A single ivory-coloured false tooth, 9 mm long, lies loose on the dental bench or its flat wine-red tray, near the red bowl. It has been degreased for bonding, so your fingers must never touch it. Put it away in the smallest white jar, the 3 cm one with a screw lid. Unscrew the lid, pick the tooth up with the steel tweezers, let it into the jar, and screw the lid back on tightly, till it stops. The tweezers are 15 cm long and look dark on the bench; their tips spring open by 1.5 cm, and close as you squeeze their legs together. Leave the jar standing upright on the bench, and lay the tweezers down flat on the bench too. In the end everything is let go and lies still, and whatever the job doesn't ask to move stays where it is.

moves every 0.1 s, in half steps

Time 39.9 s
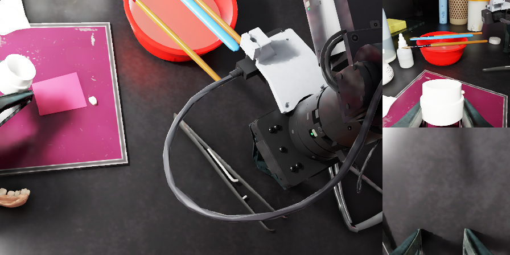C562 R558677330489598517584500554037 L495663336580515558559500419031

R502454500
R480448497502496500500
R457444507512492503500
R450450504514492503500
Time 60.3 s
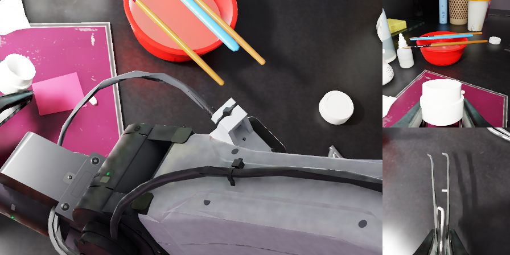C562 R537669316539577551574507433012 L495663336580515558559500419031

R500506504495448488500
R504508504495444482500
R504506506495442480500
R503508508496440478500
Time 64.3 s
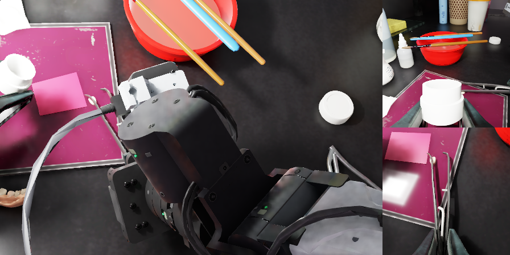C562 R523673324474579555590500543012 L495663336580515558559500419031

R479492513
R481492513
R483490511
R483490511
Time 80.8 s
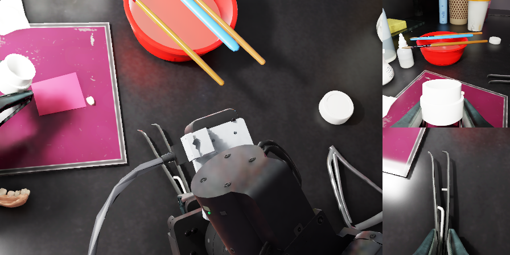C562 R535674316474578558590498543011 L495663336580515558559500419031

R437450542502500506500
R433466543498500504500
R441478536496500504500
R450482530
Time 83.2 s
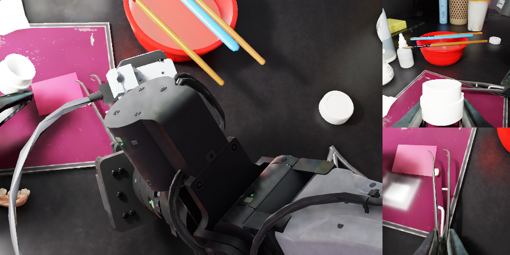C562 R520672326473579556590500543011 L495663336580515558559500419031

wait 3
R498500498494500498500
R496500498490500495500
R494500496490500495500
R494502494490498497500
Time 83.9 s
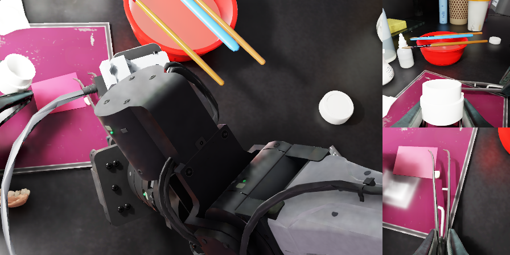C562 R519672326476581554591499542011 L495663336580515558559500419031

R497502492492498499500
R497502492494498500500
R498504494
R498504494
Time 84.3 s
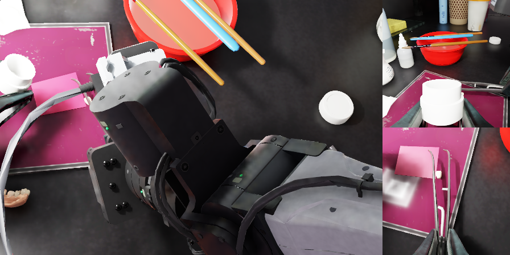C562 R519671326476581553591499542011 L495663336580515558559500419031

R498504494
R498504494
R498504494
R500502496
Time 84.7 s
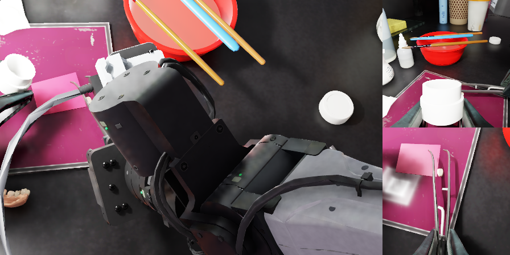C562 R519672326476582552590500543011 L495663336580515558559500419031

hold
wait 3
R500504500
R502506500
R502510500
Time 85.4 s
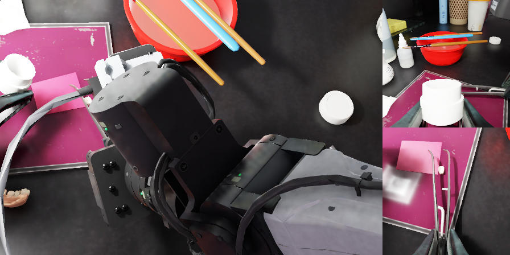C562 R518672325475583551590500543011 L495663336580515558559500419031

R502512500
R502516498
R504518496
R506520494
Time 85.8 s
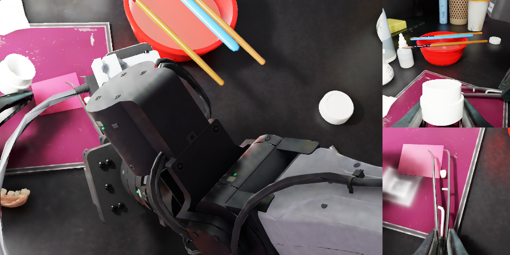C562 R517673326475582552590501543011 L495663336580515558559500419031

R508520495
R511522493
R511524491
R513524491
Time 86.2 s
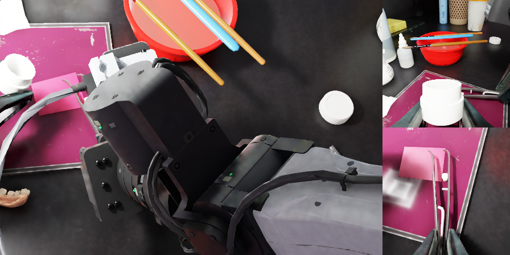C562 R517673327474581552590501543011 L495663336580515558559500419031

R515522489
R515520487
R515520487
R515520489
R515520489
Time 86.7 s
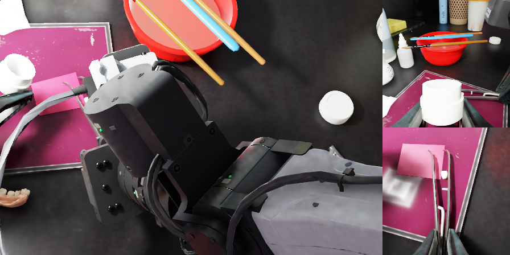C562 R517674326474582552590501543011 L495663336580515558559500419031

R513516491
R508508495
R504504496
R504504498
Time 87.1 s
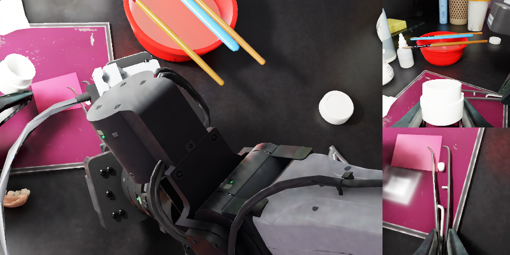C562 R518676326475582551590501543011 L495663336580515558559500419031

R502502498
hold
hold
R502502498500500500495
R502502500500500500495
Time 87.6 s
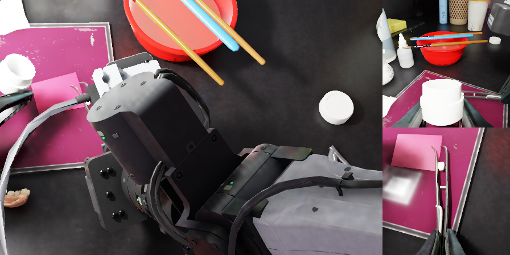C562 R518676326475582551590501543008 L495663336580515558559500419031

hold
hold
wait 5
R502476498
R502450498
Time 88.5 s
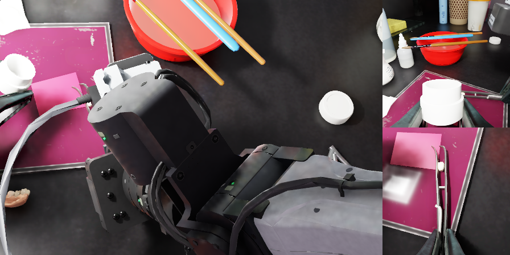C562 R520676324477584550590500543007 L495663336580515558559500419031

R500414506502484502500
R484380523507470509500
R469354536511456513500
R463344539513446515500
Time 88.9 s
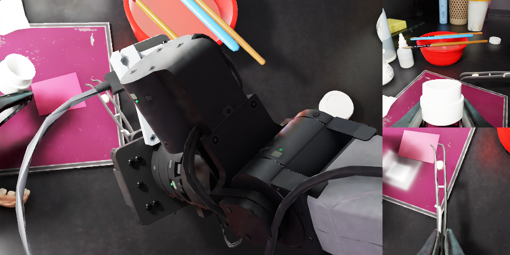C562 R523664324475587543585499553007 L495663336580515558559500419031

R444368528513452515500
R427390517513458513500
R425422507511472511500
R433446505509482509500
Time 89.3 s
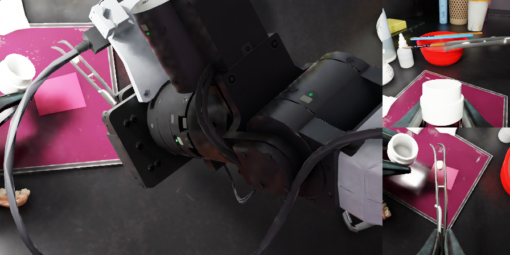C562 R516652326465585540575499566007 L495663336580515558559500419031

R444464502505490508500
R454464505505494508500
R455460509507496509500
R457458511507498509500
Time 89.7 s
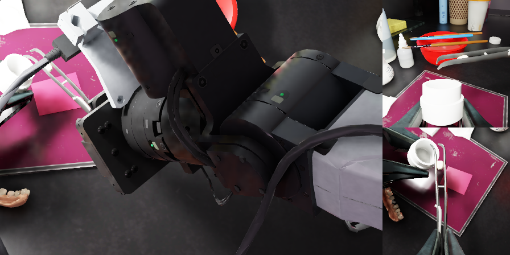C562 R512653324464585538572500569007 L495663336580515558559500419031

R459460509507500509500
R461462511507502509500
R465462512507502509500
R471462516507502509500
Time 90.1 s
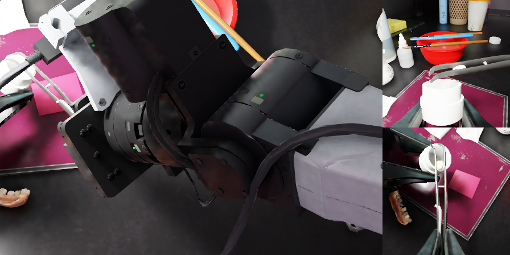C562 R509653323463585538572500570007 L495663336580515558559500419031

R475460516507502509500
R477460516507502509500
R479460515507502509500
R479462515507500509500
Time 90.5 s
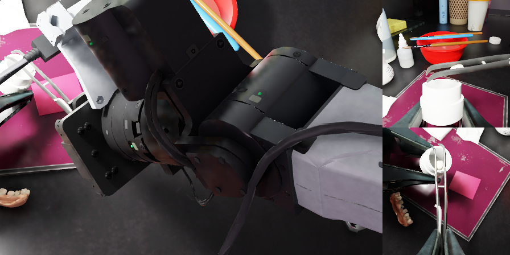C562 R508652324463585538572501569007 L495663336580515558559500419031

R479462515508500507500
R483470513508500507500
R491484507
R498494502
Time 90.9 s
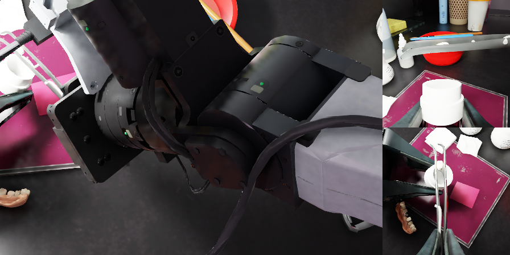C562 R506649325461583540572501569007 L495663336580515558559500419031

R498494502
R498494502
R498496502
R498496502
R498496502
hold
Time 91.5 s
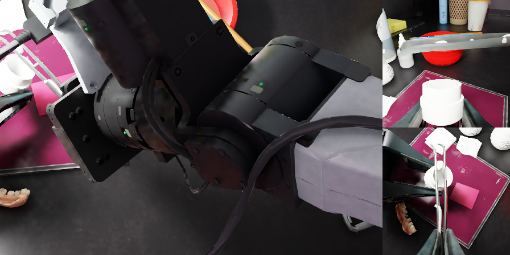C562 R506648325461583540572500569007 L495663336580515558559500419031

hold
R500504500
R502510500
R504512498
R508522495
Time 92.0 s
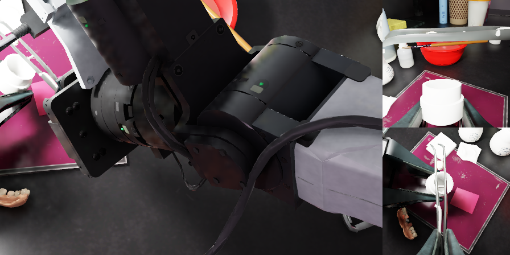C562 R505647326459581542572501569007 L495663336580515558559500419031

R513530493
R515532491496500494500
R517538489495500492500
R517538489495500492500
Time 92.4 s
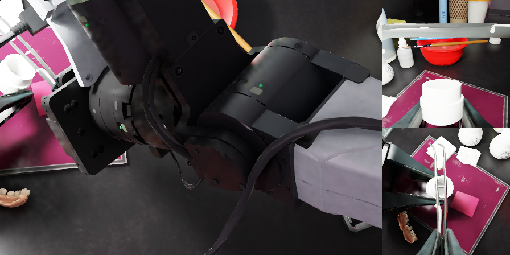C562 R504647327458580543572501569007 L495663336580515558559500419031

R517536487495500492500
R519536487493500491500
R517536487493500491500
R517534487493500491500
R517536487493500491500
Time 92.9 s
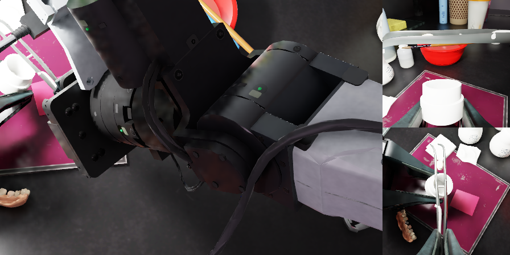C562 R505649326459581543572501569007 L495663336580515558559500419031

R515528491494500494500
R508520495
R506510496
R504506498
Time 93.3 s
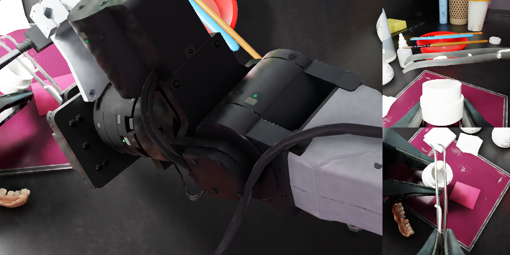C562 R506651325461582541572500569007 L495663336580515558559500419031

hold
hold
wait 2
R500498500500500500504
hold
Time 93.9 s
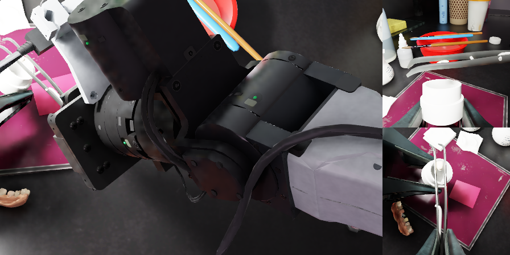C562 R506652325461582541572500569009 L495663336580515558559500419031

hold
hold
hold
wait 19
R510484499
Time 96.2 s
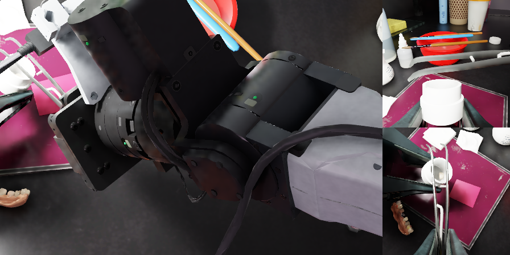C562 R507652325462583540572500569011 L495663336580515558559500419031

R521470493
R543470487
R561470486505500508500
R565490485504498504500
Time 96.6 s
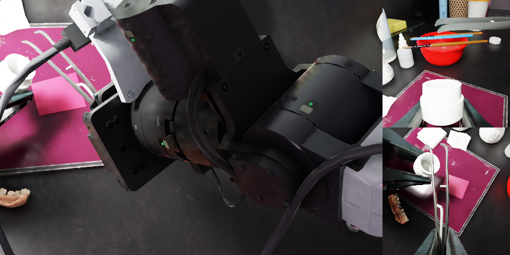C562 R514647324461581543574500567011 L495663336580515558559500419031

R570530473
R568552471494496496500
R554548474496496496500
R541552481498496498500
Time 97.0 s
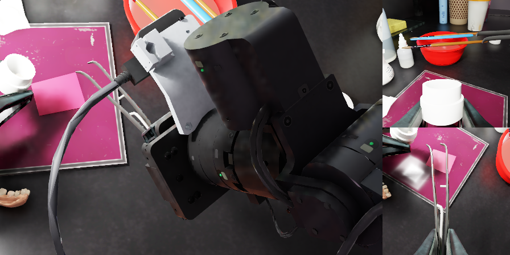C562 R524652321463582542574499567011 L495663336580515558559500419031

R539564481496496498500
R539566481494498498500
R544568477494498498500
R548564477
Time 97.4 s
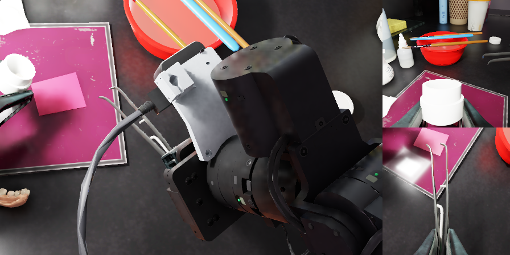C562 R530661319464583542575500566011 L495663336580515558559500419031

R546560477
R542554475
R538544477498494500500
R538540477
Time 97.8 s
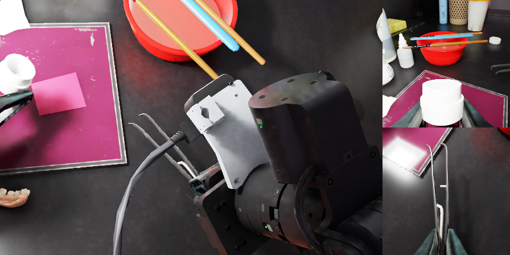C562 R538668317465584542576500565011 L495663336580515558559500419031

R530534480
R523530482498494500500
R519526483498494500500
R513526485
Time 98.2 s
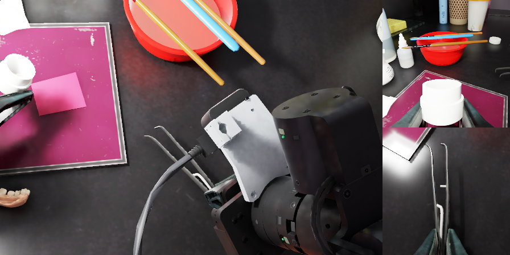C562 R541671316465584542575499566011 L495663336580515558559500419031

R507526486
R503530486
R503534486
R505536484494498500500
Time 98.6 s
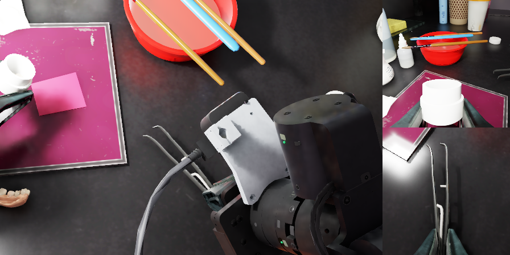C562 R541673317464583543575499566011 L495663336580515558559500419031

R507532482494498498500
R507524482494498498500
R505520484494498500500
R505520484494498500500
R505520484494498500500
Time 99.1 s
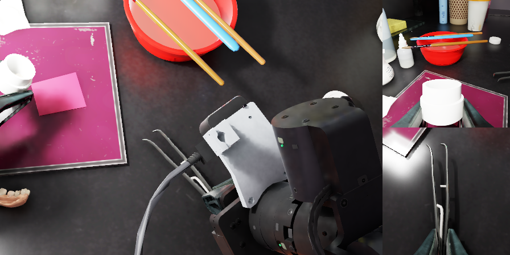C562 R541674316464583542575499566011 L495663336580515558559500419031

R505520484494498500500
R505516488
R502508494
hold
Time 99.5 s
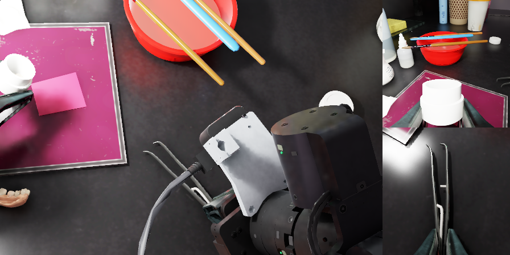C562 R542676315464584540575500567011 L495663336580515558559500419031

hold
hold
hold
R502500500500500500528 L521490485500504500490
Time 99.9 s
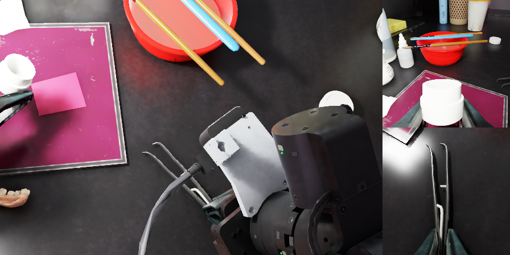C562 R542676315463584540574500567018 L495663336580515558559500419031

R500500500500500500528 L542480471500510498490
R500480500500500500512 L559468460502514498490
R500460498 L567454455504514496490
R498440504 L565446459504514494490
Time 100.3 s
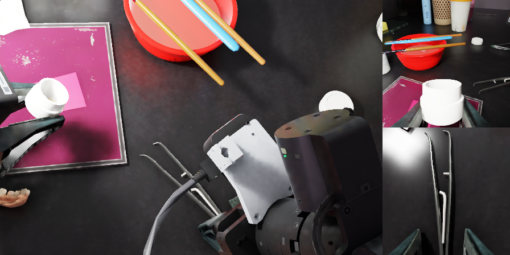C562 R543676312466586537574501567038 L504661329585516551551499414031

R489424517510500505500 L563446460504512494490
R511432539504502498500 L560450468504510494490
R540448551493504491500 L562448472505510492490
R545464549491504489500 L549452484505508492490
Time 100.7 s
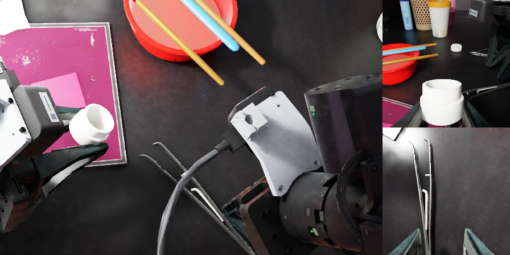C562 R549670315471589534578502563038 L513658323588515544545499411031

R545468549489500487507 L551454486505508492490
R551470550487498485507 L555454486505508492490
R547472549491498487500 L553456486505508492490
R546474555491498487500 L563460485505508490490
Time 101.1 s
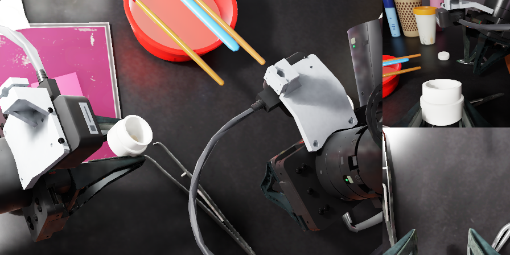C562 R558668321479595524580503560045 L521655320591513539540500408031

R550478560487498485500 L575462487505508488490
R544480561489500485500 L573470487503508488490
R545482567489500483509 L577492492501508492490
R547486568487502481509 L575506495498508494490
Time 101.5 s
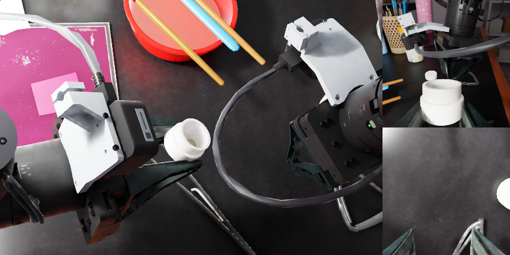C562 R565667329485598513581505558051 L533650318594507534534501406031

R547488572489502479500 L575504495499508492490
R534488551495500484500 L552504496498504494490
R529488544497500486505 L544504497498504496490
R529488538495502486505 L542500499
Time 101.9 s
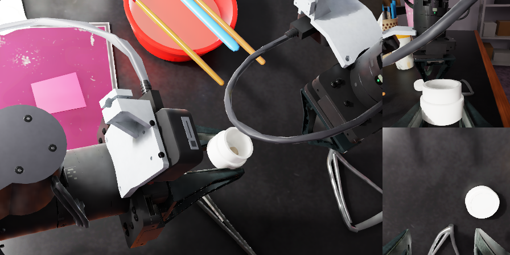C562 R569667336491599506582504558057 L541650317595504531531501405031

R529488542495502486500 L542500499498504496490
R527488538495502488500 L538506497
R524488534497502490500 L532510498496502498490
R522490530499502490500 L530510496
